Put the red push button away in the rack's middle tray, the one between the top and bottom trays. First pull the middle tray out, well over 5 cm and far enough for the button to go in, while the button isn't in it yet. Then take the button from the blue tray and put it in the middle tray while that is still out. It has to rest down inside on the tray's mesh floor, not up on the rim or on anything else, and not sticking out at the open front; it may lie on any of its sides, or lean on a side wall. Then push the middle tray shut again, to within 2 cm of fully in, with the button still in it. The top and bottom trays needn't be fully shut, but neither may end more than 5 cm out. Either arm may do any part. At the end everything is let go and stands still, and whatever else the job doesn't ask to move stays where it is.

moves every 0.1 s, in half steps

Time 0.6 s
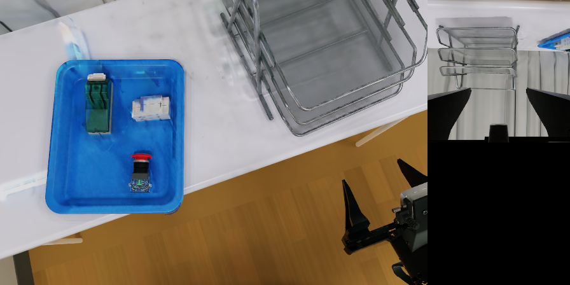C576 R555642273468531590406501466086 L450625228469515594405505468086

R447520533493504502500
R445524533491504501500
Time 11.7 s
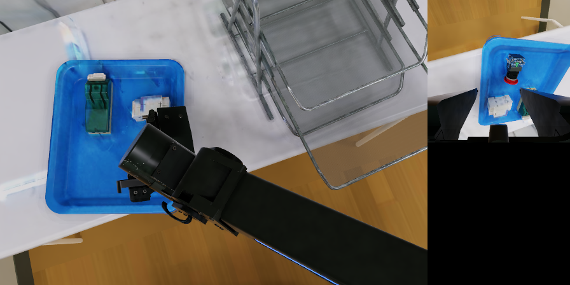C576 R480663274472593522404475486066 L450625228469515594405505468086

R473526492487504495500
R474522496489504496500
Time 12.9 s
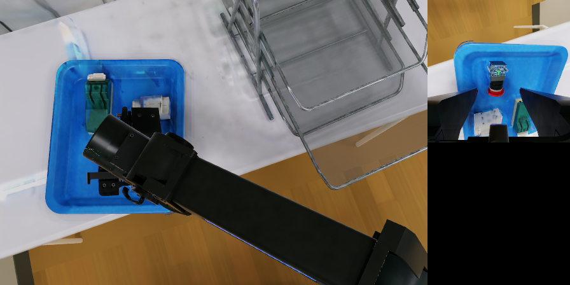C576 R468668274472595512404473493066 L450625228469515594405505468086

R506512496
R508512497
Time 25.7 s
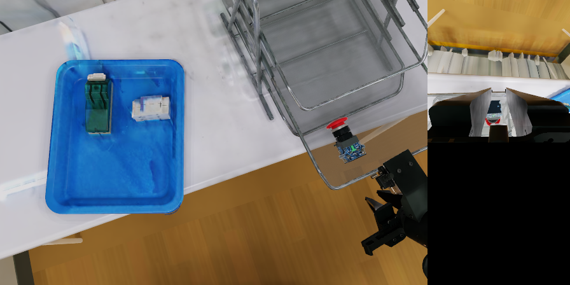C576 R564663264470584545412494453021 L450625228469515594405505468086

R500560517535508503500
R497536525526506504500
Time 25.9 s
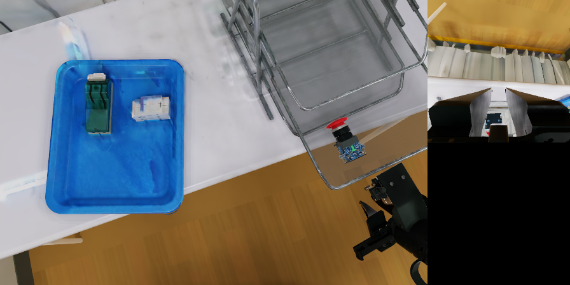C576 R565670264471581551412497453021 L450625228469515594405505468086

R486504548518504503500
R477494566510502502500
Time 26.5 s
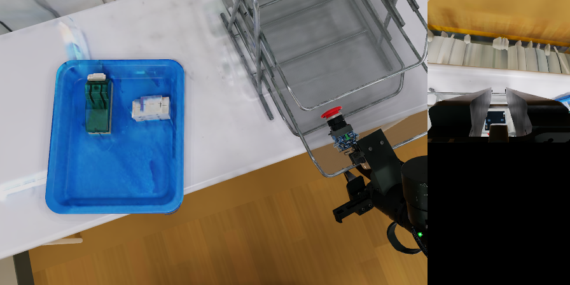C576 R559671279470579554411498454021 L450625228469515594405505468086

R474494567506502502500
R476492564506502502500
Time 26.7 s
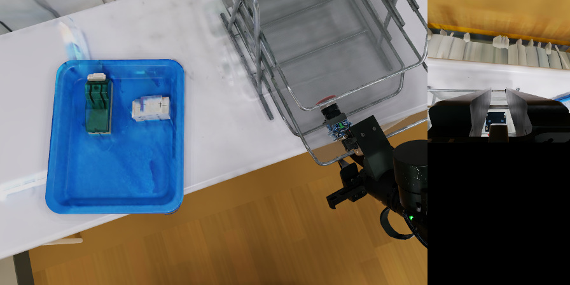C576 R556672284470579554411498454021 L450625228469515594405505468086

R478492558506502502500
R479494554
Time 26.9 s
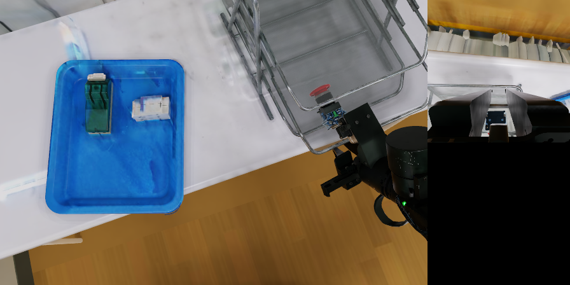C576 R554671289470579554411498454021 L450625228469515594405505468086

R482496547
R485496539
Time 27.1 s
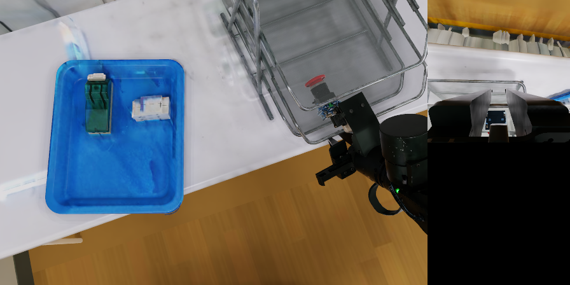C576 R553671293470578554411498454021 L450625228469515594405505468086

R487496534
R489496530
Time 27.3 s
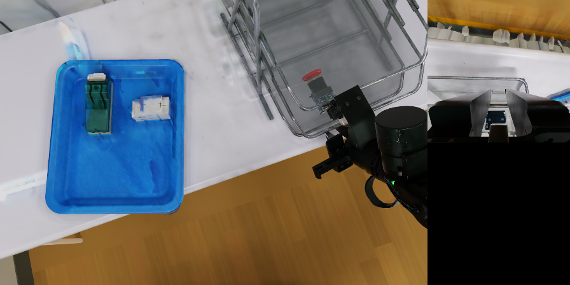C576 R552671295470578554411498454021 L450625228469515594405505468086

R493496519
R494498517
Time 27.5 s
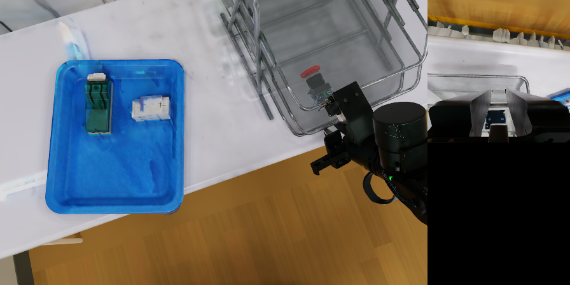C576 R551671297470578554411498454021 L450625228469515594405505468086

R493498519
R494498521
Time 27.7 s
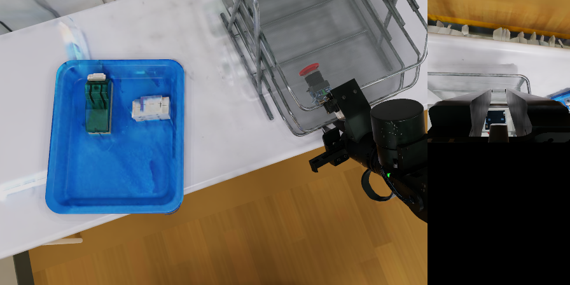C576 R551671298470578554411498454021 L450625228469515594405505468086

R494498521
R492498521
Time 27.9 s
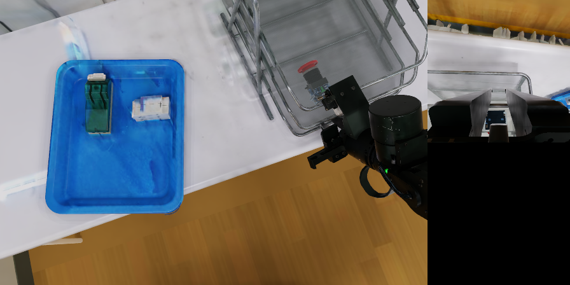C576 R550671299470578554411498454021 L450625228469515594405505468086

R494498517
R496498511
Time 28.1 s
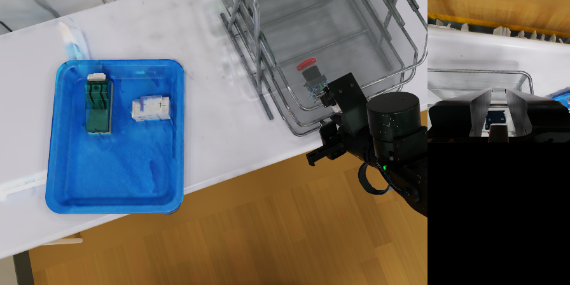C576 R550671300470578554411498454021 L450625228469515594405505468086

R499498508
R500498506
R498498506
R500498506
R500498506
R498498506
R500498506
R500498506
R500498506
R500498506
R498498506
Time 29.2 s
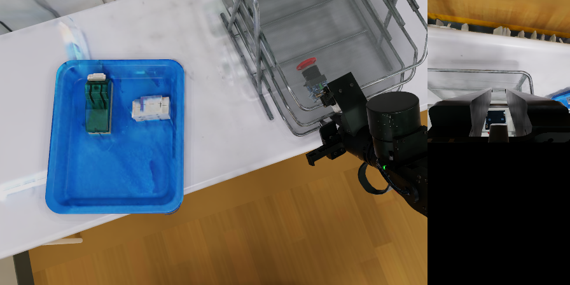C576 R550671300470578554411498454021 L450625228469515594405505468086

R500498506
R498498506
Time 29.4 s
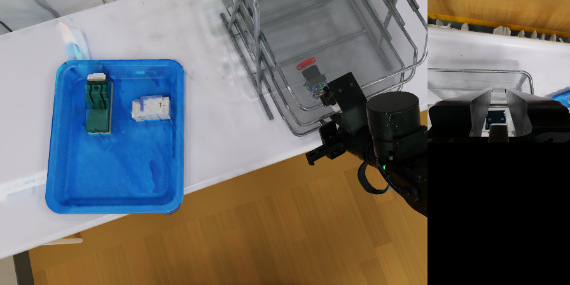C576 R550671300470578555411498454021 L450625228469515594405505468086

R498498506
R499498504
R499498504
R499498504
R499498504
R499498504
R499498504
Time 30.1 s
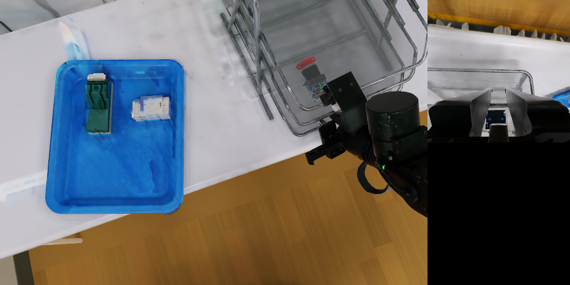C576 R549671301470578555411498454021 L450625228469515594405505468086

hold
hold
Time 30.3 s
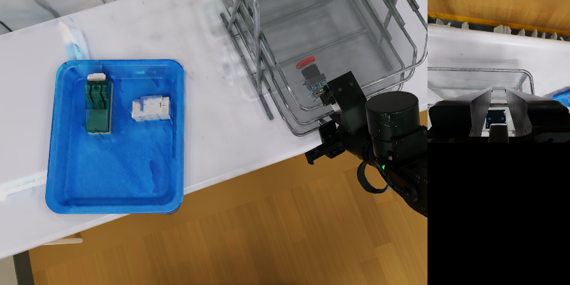C576 R549671301470578555411498454021 L450625228469515594405505468086

hold
hold
hold
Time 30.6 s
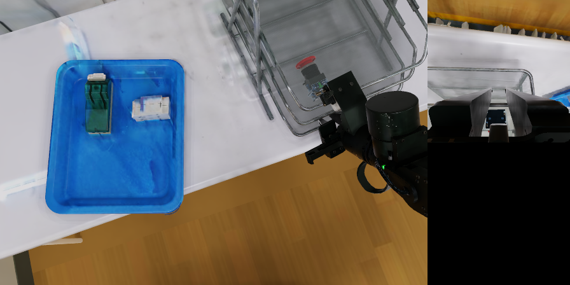C576 R549671301470578556411498454021 L450625228469515594405505468086

R508496484501500498530
R515494465500500500530
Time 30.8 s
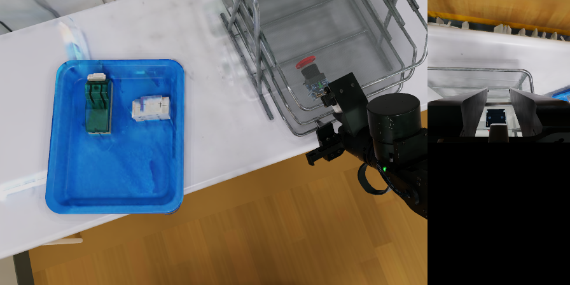C576 R550670300470577556411499454041 L450625228469515594405505468086

R525486445500500500540
R528484442502500501537
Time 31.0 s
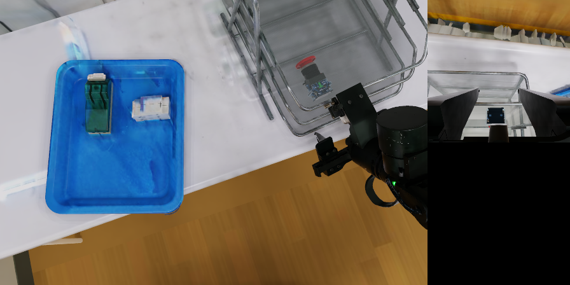C576 R552668295470576557411499455069 L450625228469515594405505468086

R525486452502500501524
R533472446507500505508
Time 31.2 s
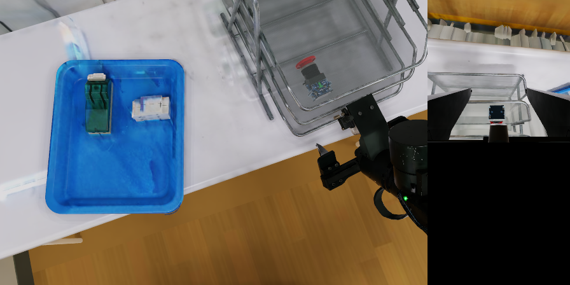C576 R555666290470575559410499456084 L450625228469515594405505468086

R544456435514498508500
R529470458511498506500
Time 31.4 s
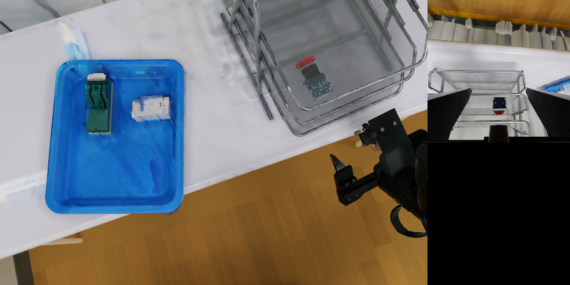C576 R559662285468571563410499456085 L450625228469515594405505468086

R509494482
R501504492
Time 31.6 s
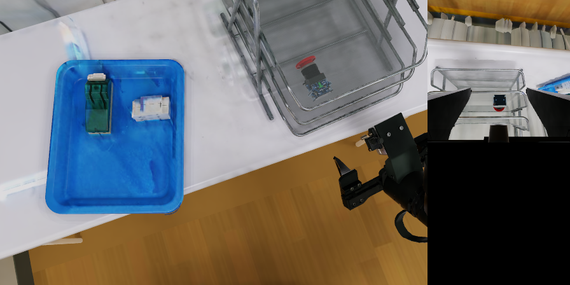C576 R559661285467570564410499456085 L450625228469515594405505468086

R501504492
R501504492
R500504494
R501504492
R500504494
R500504494
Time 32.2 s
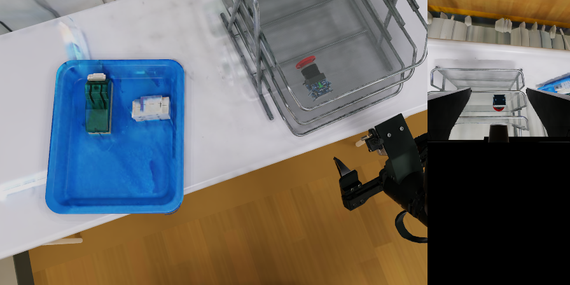C576 R559661284467570564411499455085 L450625228469515594405505468086

R500506494
R500506494
R502504494
R502504494
R500504494
R500506494
R500504494
R500504494
R500504494
R500504494
R500504494
R500504494
R500506494
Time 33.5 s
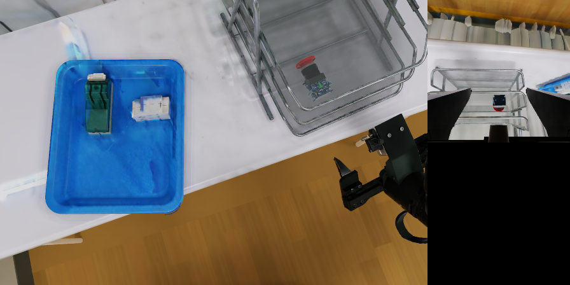C576 R560661284467570564411499455085 L450625228469515594405505468086

R500504496
hold
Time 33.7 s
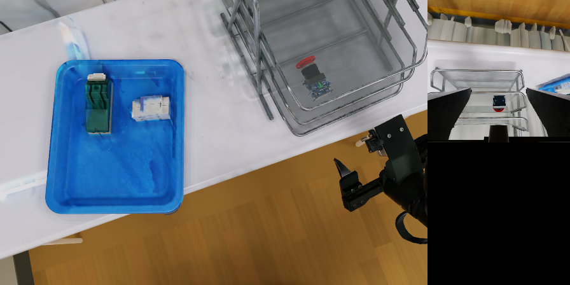C576 R560661284467570563411498455085 L450625228469515594405505468086

hold
hold
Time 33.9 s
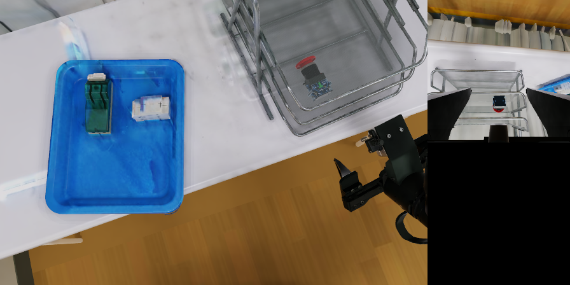C576 R560661284467570563411498455085 L450625228469515594405505468086

hold
hold
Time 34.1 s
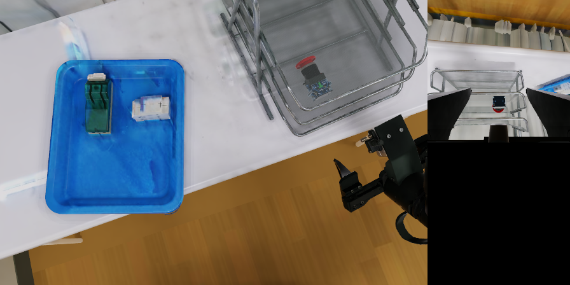C576 R560661284467570563411498455085 L450625228469515594405505468086

hold
hold
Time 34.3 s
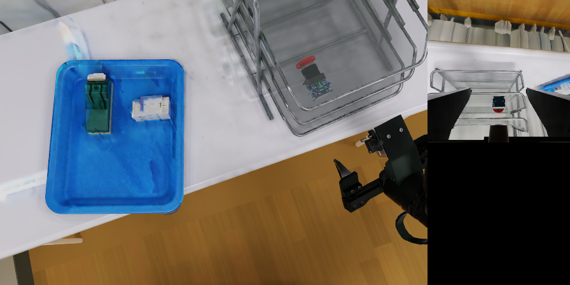C576 R560661284467570563411498455085 L450625228469515594405505468086

hold
hold
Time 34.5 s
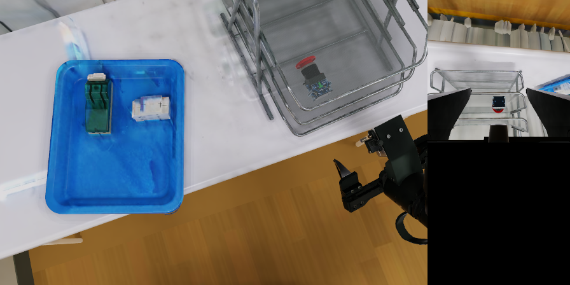C576 R560661284467570563411498455085 L450625228469515594405505468086

hold
hold
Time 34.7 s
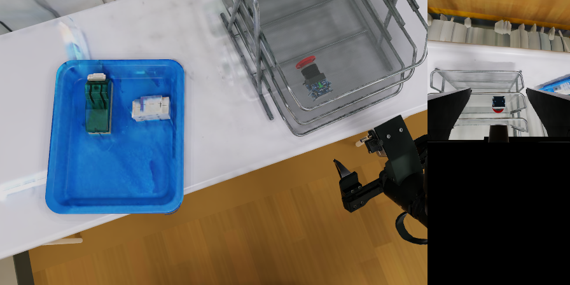C576 R560661284467570563411498455085 L450625228469515594405505468086

done
